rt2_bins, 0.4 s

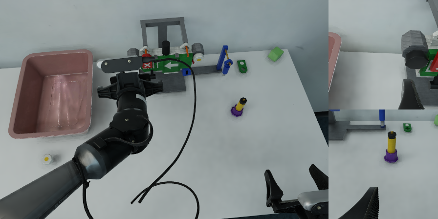R 168 -305 153, 94 -2 -34, -1 -100 4, 100. L 443 41 221, 88 -1 -48, -1 -100 0, 37. Camera 95 1 703, 45 -5 -89, -12 -99 0

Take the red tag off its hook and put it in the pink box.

0 128 128 128 128 128 128 0 133 112 122 127 122 126 164
